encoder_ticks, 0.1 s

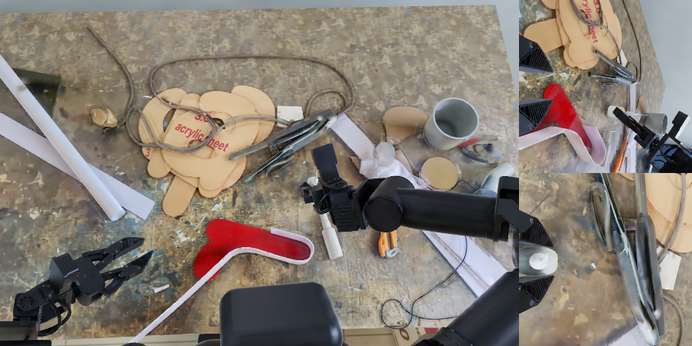R joints 83 -128 -61 -123 -121 13 -50, 445 -121 44, 48 15 -86, 30 -96 0, 31. L joints 62 30 57 -147 39 21 -56, 259 272 176, 54 -70 -47, -79 -61 0, 29. Camera 66 7 1168, 35 1 -94, -1 -100 -1
2990,596,1354,647,666,2201,1475,31,2754,2389,2694,380,2489,2290,1406,29

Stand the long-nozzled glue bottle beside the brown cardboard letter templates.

2974,568,1331,637,618,2200,1438,0,2754,2389,2694,380,2489,2290,1406,30
